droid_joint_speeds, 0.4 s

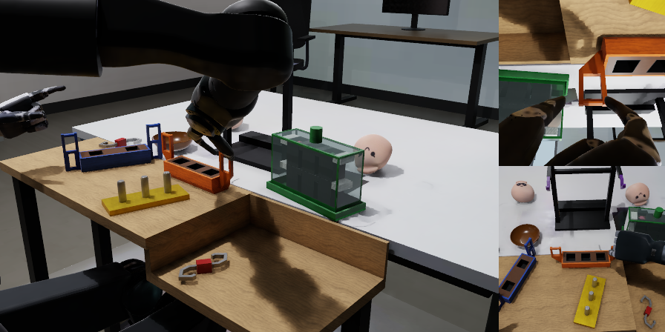R joints -74 -46 99 -8 -54 10 -2, 488 -101 92, 65 0 -76, 0 100 0, 41, tips -3 91 169, -5 150 186, -15 93 120, -33 96 122, -55 97 119. L joints 15 22 13 -21 -21 -13 -13, 320 254 167, 38 -91 14, 84 40 36, 90, tips -3 89 162, -3 198 157, 8 104 106, 27 105 107, 46 109 110. Camera -155 -801 418, 67 66 -34, 70 -72 -1

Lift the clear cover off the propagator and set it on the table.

[0.06, -0.25, -0.42, -0.28, 0.18, 0.14, 0.68, 0.46, 0.000, 0.000, 0.000, 0.000, 0.000, 0.000, 0.000, 0.000, 0.000, 0.000, 0.000, 0.000, 0.000, 0.000, 0.000, 0.00, 0.00, 0.00, 0.00, 0.00, 0.00, 0.00, 0.00, 0.000, 0.000, 0.000, 0.000, 0.000, 0.000, 0.000, 0.000, 0.000, 0.000, 0.000, 0.000, 0.000, 0.000, 0.000]
